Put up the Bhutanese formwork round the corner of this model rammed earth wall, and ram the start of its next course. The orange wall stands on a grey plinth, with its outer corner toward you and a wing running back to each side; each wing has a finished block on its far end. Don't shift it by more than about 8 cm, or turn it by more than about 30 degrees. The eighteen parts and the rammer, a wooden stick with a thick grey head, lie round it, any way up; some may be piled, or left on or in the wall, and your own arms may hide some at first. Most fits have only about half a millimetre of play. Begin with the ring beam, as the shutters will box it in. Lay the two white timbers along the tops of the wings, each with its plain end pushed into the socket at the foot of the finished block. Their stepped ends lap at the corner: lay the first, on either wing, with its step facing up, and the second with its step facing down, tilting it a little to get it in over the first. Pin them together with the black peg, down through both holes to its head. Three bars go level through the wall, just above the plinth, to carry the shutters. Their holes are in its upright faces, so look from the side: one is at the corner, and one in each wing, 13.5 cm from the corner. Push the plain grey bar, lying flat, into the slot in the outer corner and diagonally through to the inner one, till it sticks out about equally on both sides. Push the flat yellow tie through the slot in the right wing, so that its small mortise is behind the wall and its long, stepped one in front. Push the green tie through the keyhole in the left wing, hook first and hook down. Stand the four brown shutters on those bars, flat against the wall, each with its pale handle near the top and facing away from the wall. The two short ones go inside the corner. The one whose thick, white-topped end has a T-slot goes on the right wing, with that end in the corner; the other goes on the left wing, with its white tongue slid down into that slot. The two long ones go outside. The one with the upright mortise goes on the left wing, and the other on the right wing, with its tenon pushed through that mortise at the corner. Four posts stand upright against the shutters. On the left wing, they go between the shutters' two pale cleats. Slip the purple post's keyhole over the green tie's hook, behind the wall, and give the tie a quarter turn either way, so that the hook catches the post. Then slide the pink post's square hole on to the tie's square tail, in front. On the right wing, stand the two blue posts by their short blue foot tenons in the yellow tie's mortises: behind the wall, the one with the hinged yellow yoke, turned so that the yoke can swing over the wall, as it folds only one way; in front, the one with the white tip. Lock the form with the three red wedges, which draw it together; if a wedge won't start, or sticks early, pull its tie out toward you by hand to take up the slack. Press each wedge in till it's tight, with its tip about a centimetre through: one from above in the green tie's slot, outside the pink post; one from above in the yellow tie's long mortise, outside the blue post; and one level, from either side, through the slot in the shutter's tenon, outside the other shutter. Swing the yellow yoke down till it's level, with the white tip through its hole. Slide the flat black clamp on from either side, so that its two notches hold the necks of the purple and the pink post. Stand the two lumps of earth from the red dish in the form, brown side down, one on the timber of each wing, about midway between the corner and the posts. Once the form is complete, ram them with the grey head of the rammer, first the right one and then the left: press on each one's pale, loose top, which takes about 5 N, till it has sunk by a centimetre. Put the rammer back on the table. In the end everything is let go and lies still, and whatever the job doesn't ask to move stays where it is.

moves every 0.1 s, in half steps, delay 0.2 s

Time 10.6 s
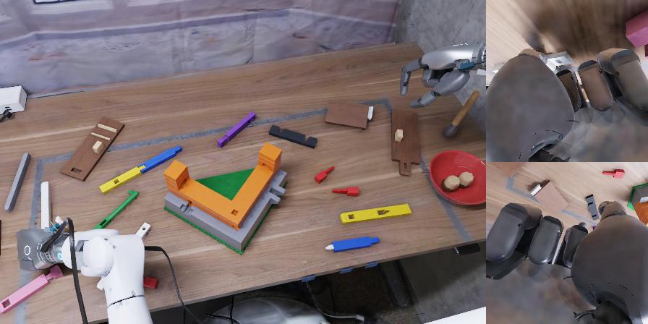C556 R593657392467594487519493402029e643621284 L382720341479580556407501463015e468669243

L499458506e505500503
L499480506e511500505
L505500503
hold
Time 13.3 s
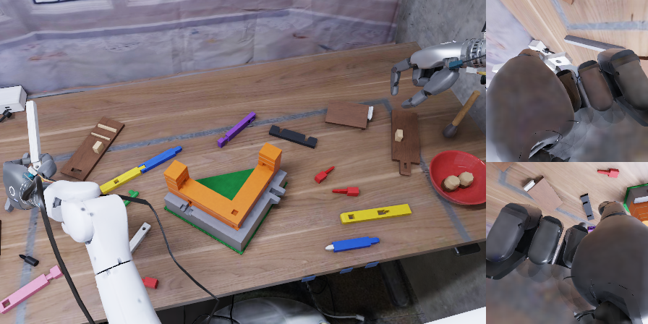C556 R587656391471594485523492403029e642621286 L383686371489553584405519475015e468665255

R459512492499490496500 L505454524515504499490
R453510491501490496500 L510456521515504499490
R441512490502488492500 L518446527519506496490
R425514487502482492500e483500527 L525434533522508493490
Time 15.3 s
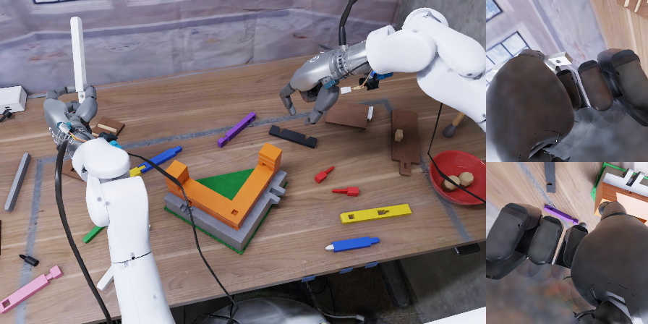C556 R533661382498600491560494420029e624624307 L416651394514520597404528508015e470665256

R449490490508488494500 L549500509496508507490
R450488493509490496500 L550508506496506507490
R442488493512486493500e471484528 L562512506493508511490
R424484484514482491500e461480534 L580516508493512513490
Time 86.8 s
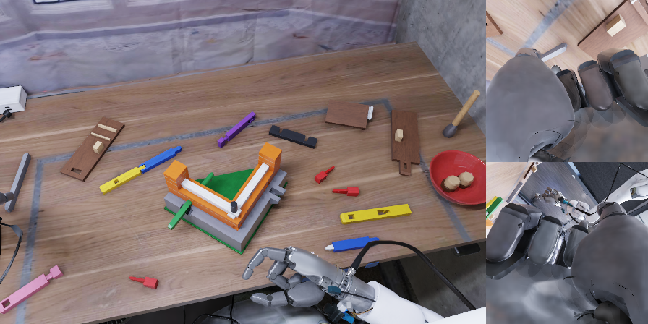C556 R506672293408501461538517409025e625657237 L364695350516588545402518500025e399616237

L472518506503492513500
L474520504503492513500
L485518503502494509500
L493520503501496504500
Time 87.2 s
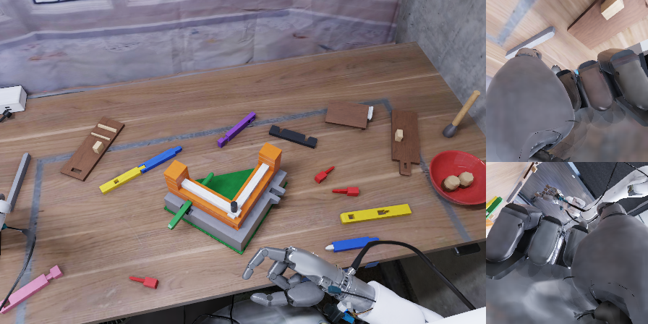C556 R506672293408501461538517409025e625657237 L357697350503587549400507493025e401621239

L493518504499496504500
L495518503
L497514505501498502500
L494512507
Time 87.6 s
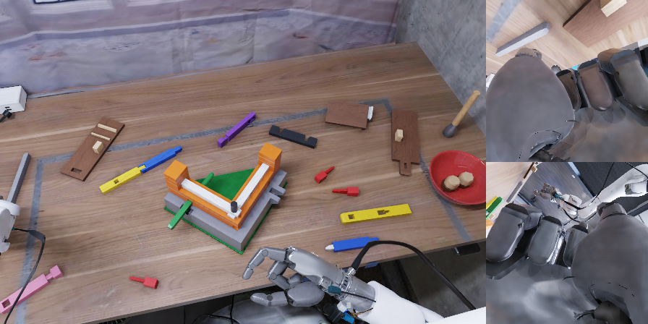C556 R506672293408501461538517409025e625657237 L355700351497587549400502490025e402624241

L495516505501498504500
L498514501
L503508503
hold
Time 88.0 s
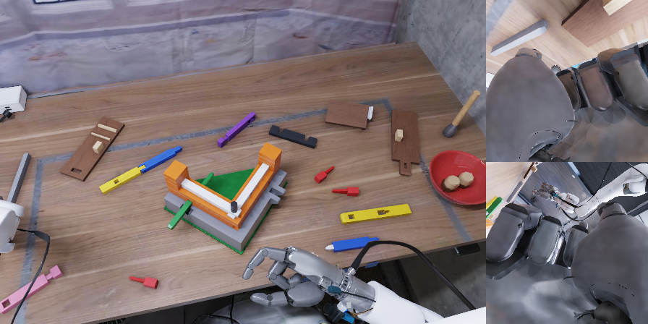C556 R506672293408501461538517409025e625657237 L353702352494587550401500489025e403626243

hold
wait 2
L502526509
L500550516
L508568520
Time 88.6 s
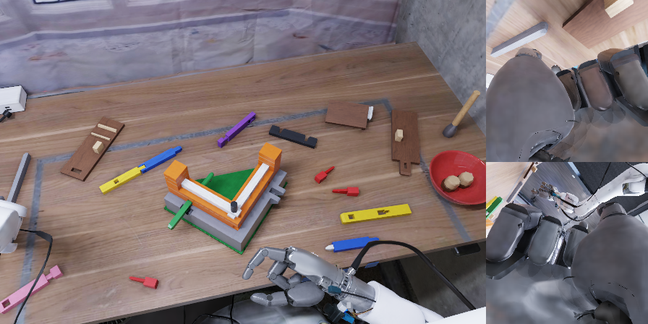C556 R506672293408501461538517409025e625657237 L353703352494586550401499489025e404628244

L507570522
L506556520
L505544515
L501532513
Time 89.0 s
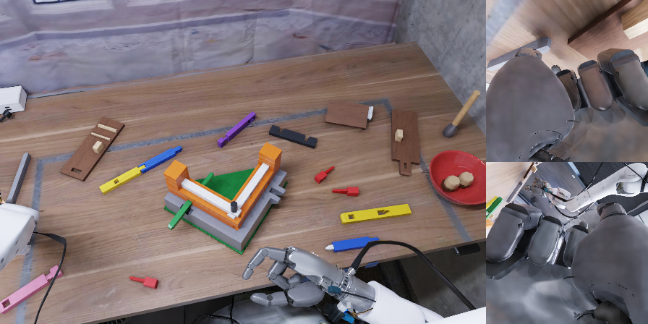C556 R506672293408501461538517409025e625657237 L353715356494586550401499489025e408633249

L502530511
L502520509500500498489
L502510509500500498489
L501500506500500500485
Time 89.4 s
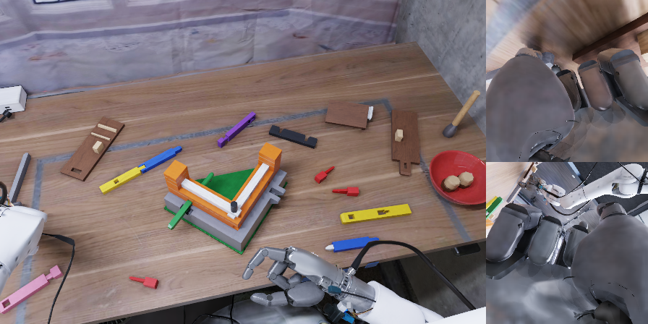C556 R506672293408501461538517409025e625657237 L353722358494586550401500489021e412636253

L503500503500500500488
L504478501500500500494
L504454501500500500494
L498438501500500500494
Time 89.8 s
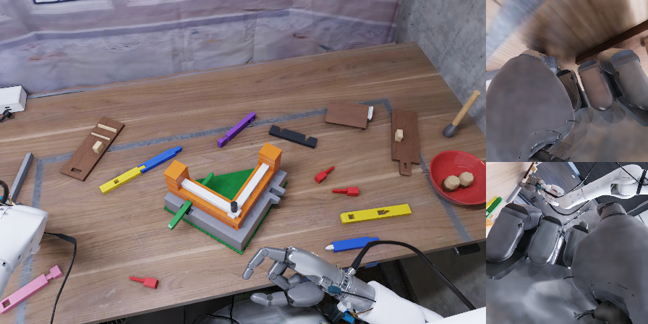C556 R506672293408501461538517409025e625657237 L353722359494587550401500489010e412636254

L496438501
L497460503
L497480503
hold
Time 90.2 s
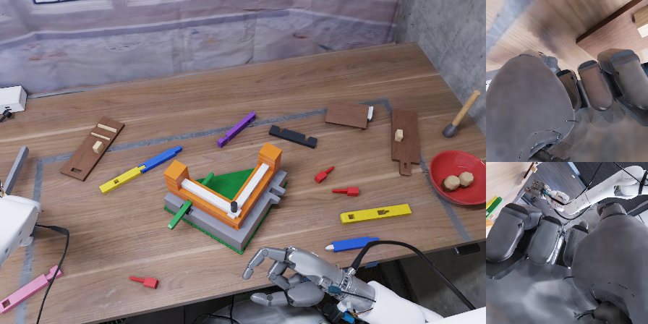C556 R506672293408501461538517409025e625657237 L354713359495587549401500489010e409632252

hold
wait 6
L499478487504504499494
L498454475507508497494
L508442473513514497494
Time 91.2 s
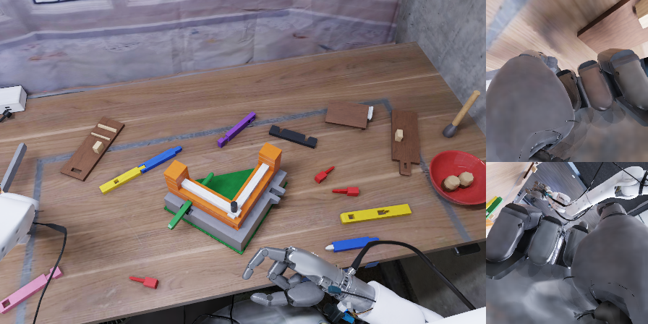C556 R506672293408501461538517409025e625657237 L354710359495586550401501489010e408631250

L526444477518520494494
L546462480520526492494
L552472481522526493494
L559486483521526489494
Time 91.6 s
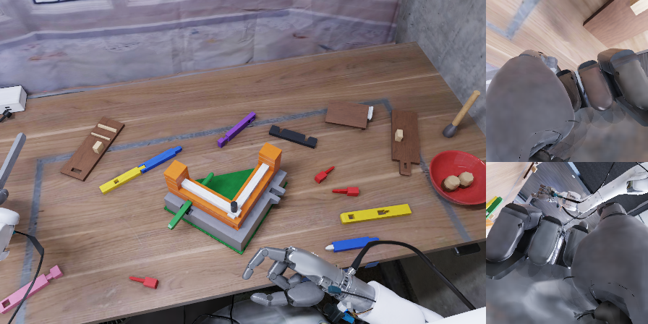C556 R506672293408501461538517409025e625657237 L358699357505580560400506501010e402623237

L563492486521526489494
L565494486521526489494e501486453
L567496487520526486494e503496460
L570504483521524482494
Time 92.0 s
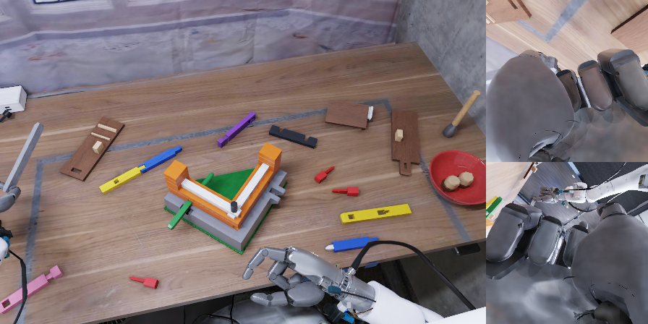C556 R506672293408501461538517409025e625657237 L371693356523567571403511521010e399616225

L568508483518522484494
L541510485511512490494
L542506487509512488494
L558500491512518482494
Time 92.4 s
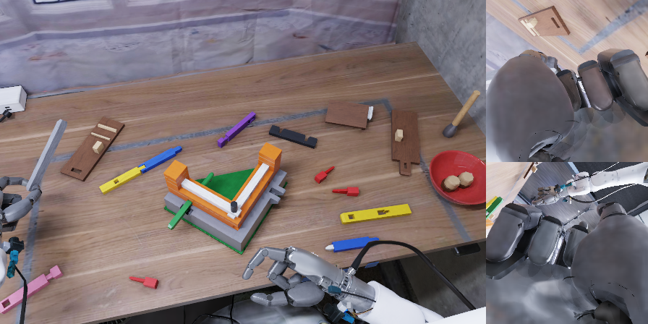C556 R506672293408501461538517409025e625657237 L385691355542552574410517539010e400616220

L545504490509514486494e511532480
L544508488506516485494e514536477
L557504485507522479494
L538506488503514486494
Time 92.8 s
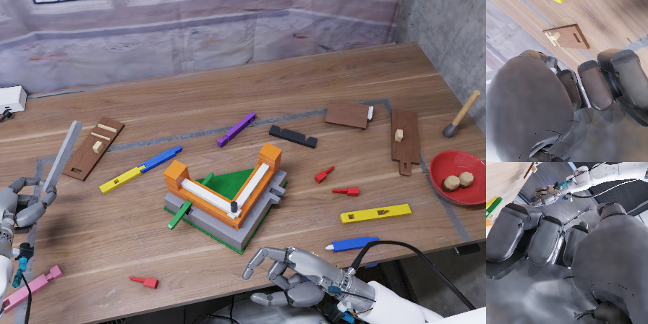C556 R506672293408501461538517409025e625657237 L395690354555542572417522551009e401619218

L536504488501512486494
L557500487503518480494e514534485
L548502489504516482494e518540484
L545504484502510482494
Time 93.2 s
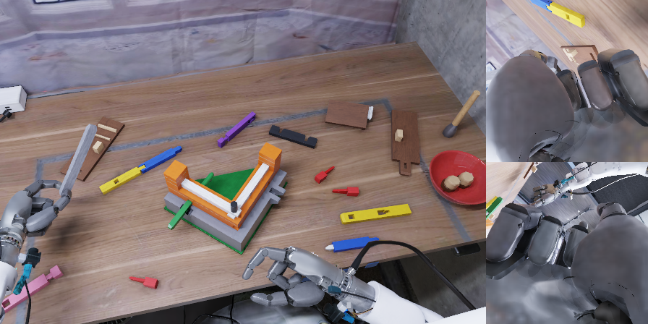C556 R506672293408501461538517409025e625657237 L406690352569533565427530562009e402623215

L556502480501512480494
L566500481499514479494
L567504479496512481494
L570504473494510480494e514518475
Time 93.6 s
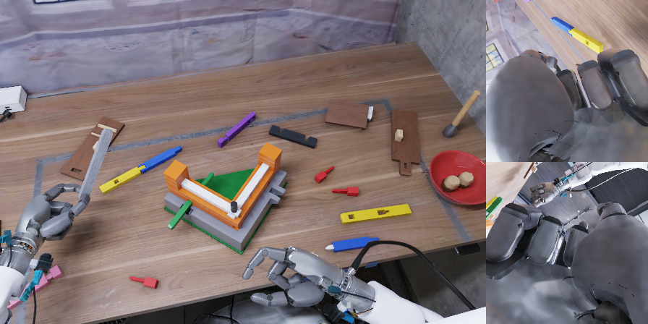C556 R506672293408501461538517409025e625657237 L417690349578522558438539569009e405627213

L573506470492508480494e515520471
L544504479495504485494
L545506476493502486494
L556504472490502483494
